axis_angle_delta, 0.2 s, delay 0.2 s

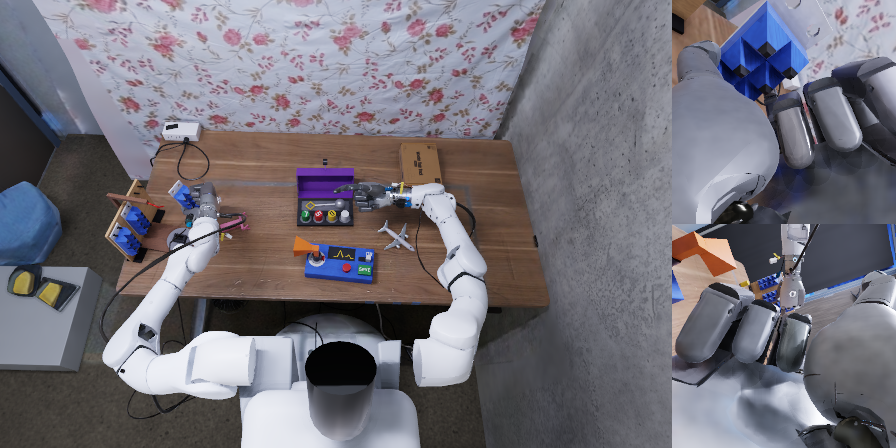R 556 -38 258, -54 73 42, -30 -64 71, 66, tips -67 -126 230, -65 -207 232, -21 -142 134, -1 -145 130, 17 -145 120. L 583 488 159, 33 93 -17, 94 -32 7, 51, tips -81 138 217, -83 204 217, -35 150 115, -16 152 116, 7 158 113. Camera -142 16 1306, 49 -2 -87, 0 -100 2

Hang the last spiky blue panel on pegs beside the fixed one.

right position: 0.0 0.0 0.0; rotation: 0.85 -0.32 -0.41 0.1; gripper: 7.0; index: 0.0 0.0 0.0; middle: 0.0 0.0 0.0; ring: 0.0 0.0 0.0; little: 0.0 0.0 0.0
left position: 0.7 5.4 -2.1; rotation: 0.42 0.13 0.90 11.4; gripper: 2.4; thumb: 0.0 0.0 0.0; little: 0.0 0.0 0.0
